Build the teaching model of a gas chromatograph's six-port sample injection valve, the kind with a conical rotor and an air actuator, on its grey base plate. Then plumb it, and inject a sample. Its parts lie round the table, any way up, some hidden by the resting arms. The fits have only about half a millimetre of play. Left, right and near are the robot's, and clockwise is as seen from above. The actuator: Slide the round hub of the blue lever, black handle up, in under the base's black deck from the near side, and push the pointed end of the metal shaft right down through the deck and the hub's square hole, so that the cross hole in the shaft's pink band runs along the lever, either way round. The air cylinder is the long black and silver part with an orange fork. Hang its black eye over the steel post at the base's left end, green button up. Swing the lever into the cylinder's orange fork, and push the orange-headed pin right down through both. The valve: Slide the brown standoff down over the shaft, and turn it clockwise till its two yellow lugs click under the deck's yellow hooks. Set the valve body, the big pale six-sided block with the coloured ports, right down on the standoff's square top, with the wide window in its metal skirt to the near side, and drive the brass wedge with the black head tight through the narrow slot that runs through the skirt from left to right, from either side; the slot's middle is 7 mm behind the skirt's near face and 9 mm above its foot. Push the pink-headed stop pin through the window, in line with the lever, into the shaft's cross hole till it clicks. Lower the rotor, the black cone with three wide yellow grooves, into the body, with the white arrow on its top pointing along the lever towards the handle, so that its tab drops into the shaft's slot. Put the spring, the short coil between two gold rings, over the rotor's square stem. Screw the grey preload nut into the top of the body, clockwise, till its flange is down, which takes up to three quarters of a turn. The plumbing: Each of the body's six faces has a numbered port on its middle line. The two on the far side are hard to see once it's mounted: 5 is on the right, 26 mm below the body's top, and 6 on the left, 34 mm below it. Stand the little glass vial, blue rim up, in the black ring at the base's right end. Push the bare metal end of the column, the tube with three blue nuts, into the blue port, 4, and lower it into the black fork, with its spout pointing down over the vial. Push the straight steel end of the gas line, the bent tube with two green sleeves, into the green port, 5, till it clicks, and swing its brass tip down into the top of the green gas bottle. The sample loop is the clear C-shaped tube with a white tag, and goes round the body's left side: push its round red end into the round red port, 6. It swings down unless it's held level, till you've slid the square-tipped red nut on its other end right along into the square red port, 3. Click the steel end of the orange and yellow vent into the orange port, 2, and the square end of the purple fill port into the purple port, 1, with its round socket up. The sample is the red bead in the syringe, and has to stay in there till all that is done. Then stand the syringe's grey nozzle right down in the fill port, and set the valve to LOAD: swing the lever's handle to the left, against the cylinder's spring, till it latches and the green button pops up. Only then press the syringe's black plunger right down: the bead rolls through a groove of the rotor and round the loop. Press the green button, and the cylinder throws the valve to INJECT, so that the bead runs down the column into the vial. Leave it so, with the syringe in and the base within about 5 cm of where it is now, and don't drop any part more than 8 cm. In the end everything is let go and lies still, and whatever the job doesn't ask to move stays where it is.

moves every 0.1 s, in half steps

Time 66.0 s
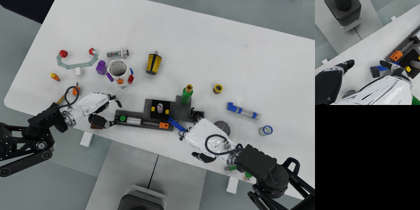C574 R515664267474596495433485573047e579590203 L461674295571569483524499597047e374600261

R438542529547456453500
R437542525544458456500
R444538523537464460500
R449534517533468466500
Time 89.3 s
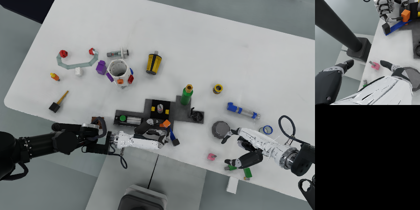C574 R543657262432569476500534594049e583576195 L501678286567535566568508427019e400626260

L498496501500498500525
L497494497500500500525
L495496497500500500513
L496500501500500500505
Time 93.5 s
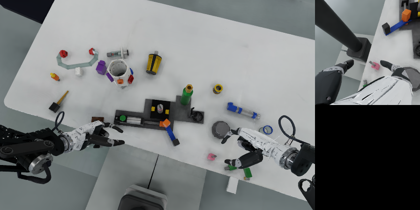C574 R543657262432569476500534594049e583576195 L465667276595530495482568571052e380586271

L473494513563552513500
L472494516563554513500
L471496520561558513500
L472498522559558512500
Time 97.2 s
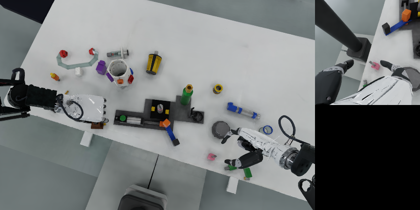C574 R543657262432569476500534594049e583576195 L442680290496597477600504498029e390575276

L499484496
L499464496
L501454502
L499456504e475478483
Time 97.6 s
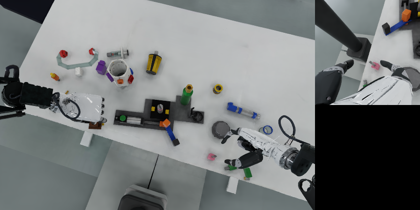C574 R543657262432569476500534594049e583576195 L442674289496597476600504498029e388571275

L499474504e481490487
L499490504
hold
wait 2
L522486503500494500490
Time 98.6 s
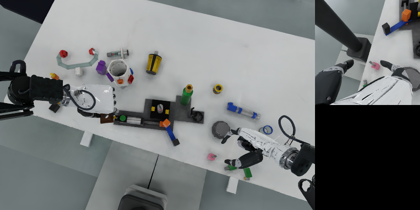C574 R543657262432569476500534594050e583576195 L457663293500597476599504515029e390566275

L619444515502474499490
L620452513503474501490
L620458511503476501490
L608470508501480502490
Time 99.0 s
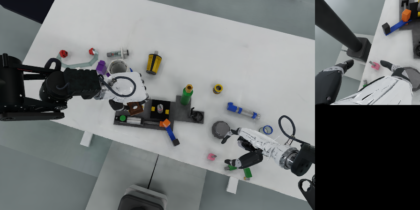C574 R543657262432569476500534594050e583576195 L481653297505597477593503536029e404564279

L600478509501482502490
L580490507503484501490e563518511
L566498503503488501490e551520508
L531526498499492503490
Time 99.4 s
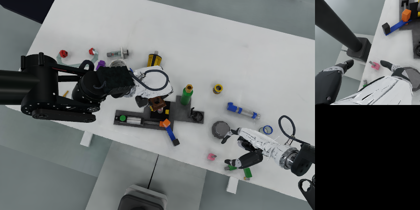C574 R543657262432569476500534594050e583576195 L496650299507597479589503546029e415566281

L516538497
L503528497
L499512498
hold
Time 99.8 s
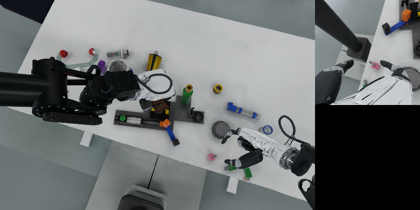C574 R543657262432569476500534594050e583576195 L497654298507597479589504546029e418569281

hold
L501506502
L503510503
L502508499
L499508498
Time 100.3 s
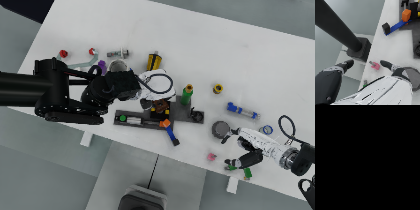C574 R543657262432569476500534594050e583576195 L497655299507597479588504547029e418570281

L499508498
L499510498
L500508500
L500510500
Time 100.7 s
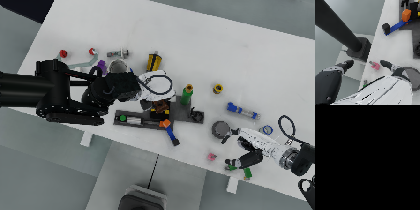C574 R543657262432569476500534594050e583576195 L497657299507597479588504546029e419571282

L500510500
L500512500
L500512500
L499512498
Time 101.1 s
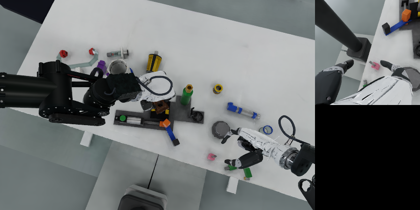C574 R543657262432569476500534594050e583576195 L497659299507597479588504547029e419572282

L499510498
L500510500
L500512500
L499514498
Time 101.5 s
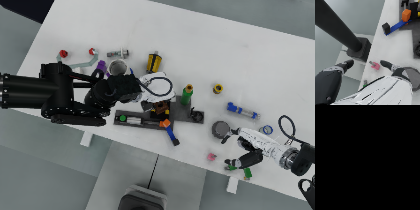C574 R543657262432569476500534594050e583576195 L497660299507597479588503547029e420573282

L499512498
L499510498
L500512500
L500514500
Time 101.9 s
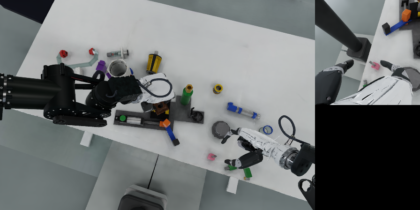C574 R543657262432569476500534594050e583576195 L497662299507597479588504547029e420574282

L499510498
L499510498
L500512500
L499514498
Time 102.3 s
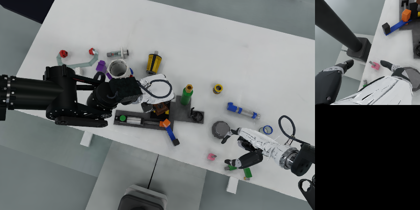C574 R543657262432569476500534594050e583576195 L497664299507597479588504547029e421576282

L499510498
L499510498
L500512500
L500514500
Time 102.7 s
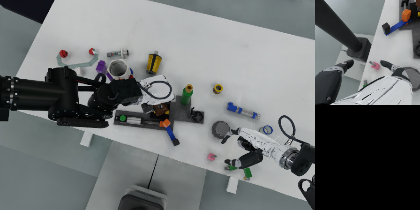C574 R543657262432569476500534594050e583576195 L497666299507597479588504547029e421577282

L499510498
L499510498
L500512500
L500514500
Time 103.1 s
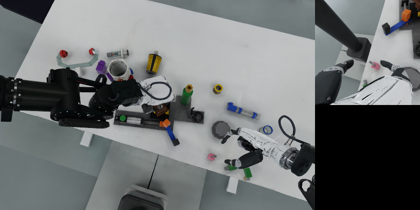C574 R543657262432569476500534594050e583576195 L497668299507597479588504547029e421578282

L499510498
L499510498
L499510498
L499510498
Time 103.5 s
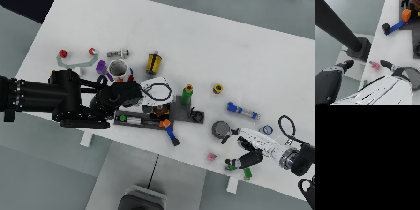C574 R543657262432569476500534594050e583576195 L497670299507597479588504547029e422579282

L500508500
L500508500
L499508498
L499510498
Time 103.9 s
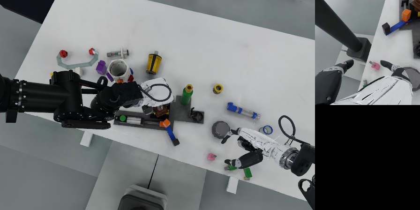C574 R543657262432569476500534594050e583576195 L497671299507597479588504547029e422580282

L500508500
L500508500
L499510498
L500500500
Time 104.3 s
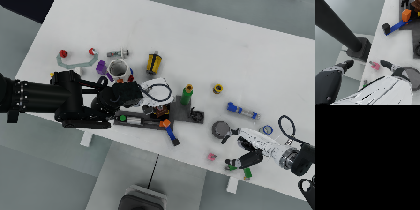C574 R543657262432569476500534594050e583576195 L497671299507597479588503546029e422580282

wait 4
L499504498
L499504498
hold
hold
L497510497500512500490
L497508497500524500490
L499510498499538498490
L497508499498532501490
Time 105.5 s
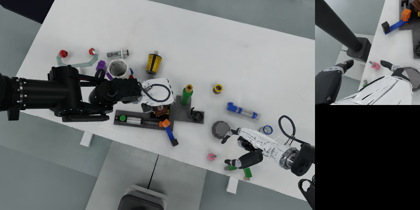C574 R543657262432569476500534594050e583576195 L497671299504598478595503531029e422580282

L499504498500526500490
L499502498500528500490
L500500500499528503490
L500500500501528502490
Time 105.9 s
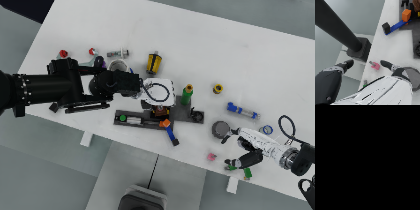C574 R543657262432569476500534594050e583576195 L497672299499597478599503511028e424581282

L500500500500528500490
L500504500500528500490
L499506498500524500490
L499506498500520500490
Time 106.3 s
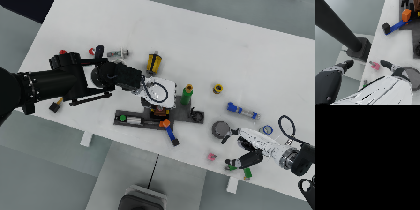C574 R543657262432569476500534594050e583576195 L497672299495598478600503492028e426582282

L499506498500514500490
L499506498500510500490
L499504498500508500490
L499504498501508502490
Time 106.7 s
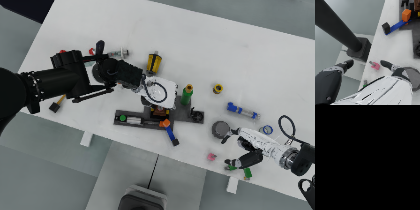C574 R543657262432569476500534594050e583576195 L497672299494598479599503485028e428583281

L499504498499510503490
L500500500500500500490
L500500500500500500490
L498498501
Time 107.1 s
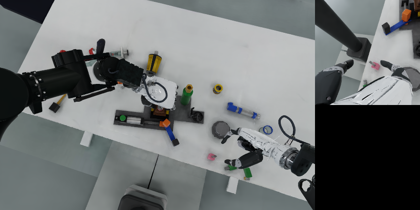C574 R543657262432569476500534594050e583576195 L497672299493597479598503482028e429584281

hold
hold
hold
L500500500500500500514
L500500500500500500511
